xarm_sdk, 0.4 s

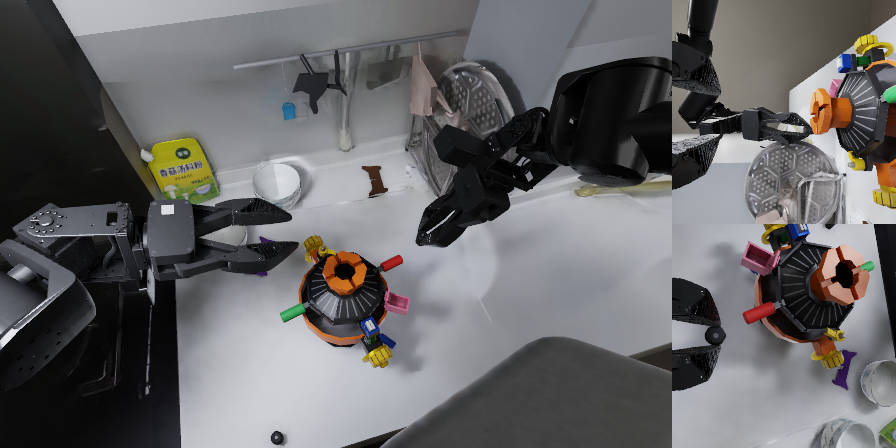R 453 -171 190, 8 46 -88, 98 -20 -1, 19. L 418 73 355, 0 -97 -26, 100 0 0, 40. Camera 143 81 766, 54 -15 -83, -26 -97 0
right.set_servo_cartesian([453.3, -171.0, 190.3, -179.3, -27.8, 78.2])
right.set_gripper_position(176)
left.set_servo_cartesian([418.5, 72.7, 354.7, -179.2, 75.2, 90.5])
left.set_gripper_position(366)

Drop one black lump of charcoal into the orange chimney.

right.set_servo_cartesian([441.5, -117.6, 281.7, -180.2, -27.1, 82.0])
right.set_gripper_position(0)
left.set_servo_cartesian([418.4, 72.6, 354.8, -179.3, 75.2, 90.5])
left.set_gripper_position(367)
